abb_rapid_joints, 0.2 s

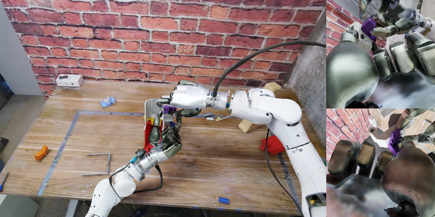R joints -21 -43 -21 -101 -36 53 20, 519 -3 347, 25 55 -80, -27 -75 -60, 23, tips 1 -145 244, 2 -176 246, 12 -136 156, 36 -137 150, 50 -146 133. L joints 58 4 13 -88 -126 50 -3, 529 -8 317, 53 6 84, 5 -100 4, 34, tips -42 149 229, -41 195 227, -16 150 130, 6 152 125, 21 163 111. Camera 35 -25 880, 68 4 -74, 7 -100 0
T_ROB_R: MoveAbsJ [-21.3,-42.7,-20.9,-100.8,-35.8,53.1,20.3], vmax, fine, tool0;
T_ROB_R: g_MoveTo 22.9;
T_ROB_R: Set_thumb [1.2,-144.7,244.0];
T_ROB_R: Set_index [1.6,-175.6,245.7];
T_ROB_R: Set_middle [12.1,-136.3,155.8];
T_ROB_R: Set_ring [36.1,-137.3,149.8];
T_ROB_R: Set_little [49.9,-145.9,132.7];
T_ROB_L: MoveAbsJ [58.4,4.3,13.1,-88.4,-125.9,50.0,-3.2], vmax, fine, tool0;
T_ROB_L: g_MoveTo 33.7;
T_ROB_L: Set_thumb [-42.1,149.2,229.1];
T_ROB_L: Set_index [-41.3,195.2,226.8];
T_ROB_L: Set_middle [-16.0,150.0,130.3];
T_ROB_L: Set_ring [5.8,151.7,124.8];
T_ROB_L: Set_little [20.9,163.2,111.0];

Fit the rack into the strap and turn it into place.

T_ROB_R: MoveAbsJ [-13.4,-42.2,-26.2,-96.4,-34.0,58.4,24.7], vmax, fine, tool0;
T_ROB_R: g_MoveTo 24.2;
T_ROB_R: Set_thumb [1.3,-144.9,243.9];
T_ROB_R: Set_index [1.7,-175.4,245.6];
T_ROB_R: Set_middle [12.1,-136.2,155.9];
T_ROB_R: Set_ring [36.1,-137.3,149.7];
T_ROB_L: MoveAbsJ [58.5,4.3,12.9,-88.7,-126.0,49.8,-3.1], vmax, fine, tool0;
T_ROB_L: g_MoveTo 0.0;
T_ROB_L: Set_thumb [-42.1,149.0,229.1];
T_ROB_L: Set_index [-41.4,195.3,226.8];
T_ROB_L: Set_middle [-16.0,149.9,130.4];
T_ROB_L: Set_ring [5.8,151.7,124.7];
